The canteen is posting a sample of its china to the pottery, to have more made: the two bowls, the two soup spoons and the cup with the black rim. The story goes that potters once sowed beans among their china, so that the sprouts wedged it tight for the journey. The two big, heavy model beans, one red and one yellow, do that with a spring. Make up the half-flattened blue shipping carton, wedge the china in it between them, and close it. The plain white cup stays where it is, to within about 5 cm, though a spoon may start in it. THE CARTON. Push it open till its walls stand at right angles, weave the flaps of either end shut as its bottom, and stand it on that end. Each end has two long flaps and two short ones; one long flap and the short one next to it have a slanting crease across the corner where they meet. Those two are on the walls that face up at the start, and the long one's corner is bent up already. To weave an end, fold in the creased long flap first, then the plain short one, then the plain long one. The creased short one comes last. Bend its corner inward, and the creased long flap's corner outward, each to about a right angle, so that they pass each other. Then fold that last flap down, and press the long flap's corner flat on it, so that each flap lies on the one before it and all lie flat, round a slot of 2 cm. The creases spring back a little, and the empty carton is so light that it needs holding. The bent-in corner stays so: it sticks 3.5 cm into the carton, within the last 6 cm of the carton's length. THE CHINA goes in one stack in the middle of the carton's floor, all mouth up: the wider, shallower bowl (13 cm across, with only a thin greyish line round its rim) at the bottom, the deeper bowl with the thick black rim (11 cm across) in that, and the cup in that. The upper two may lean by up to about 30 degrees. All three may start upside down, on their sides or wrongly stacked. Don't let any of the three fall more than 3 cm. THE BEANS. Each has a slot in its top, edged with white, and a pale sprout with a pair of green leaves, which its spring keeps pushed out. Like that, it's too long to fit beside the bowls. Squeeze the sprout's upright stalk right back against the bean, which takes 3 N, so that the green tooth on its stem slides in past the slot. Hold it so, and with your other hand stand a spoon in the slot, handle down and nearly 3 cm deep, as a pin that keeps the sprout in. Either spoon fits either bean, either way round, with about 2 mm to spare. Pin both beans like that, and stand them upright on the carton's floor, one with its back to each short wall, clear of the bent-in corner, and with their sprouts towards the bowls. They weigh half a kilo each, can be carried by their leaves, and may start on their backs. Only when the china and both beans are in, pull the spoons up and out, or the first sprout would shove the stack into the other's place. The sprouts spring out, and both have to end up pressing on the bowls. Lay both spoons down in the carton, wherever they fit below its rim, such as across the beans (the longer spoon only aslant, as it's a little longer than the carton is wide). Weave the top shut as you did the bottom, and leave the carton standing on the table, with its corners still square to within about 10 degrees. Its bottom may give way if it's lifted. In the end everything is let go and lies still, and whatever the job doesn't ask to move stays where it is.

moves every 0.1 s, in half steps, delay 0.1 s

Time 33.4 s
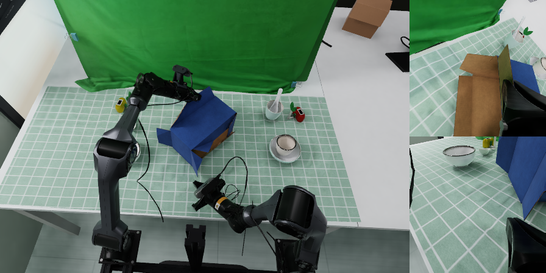C559 R497725334440544566574501567000 L501689408572562529562460432003

hold
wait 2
R487500519
R474500535
R466500545
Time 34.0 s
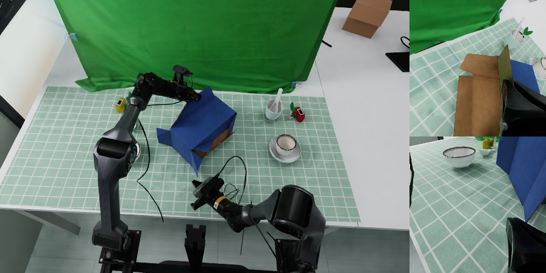C559 R494724337439542567575501566000 L501689408572562529562460432003

R466504545
R501512537
R534518530
R556522527
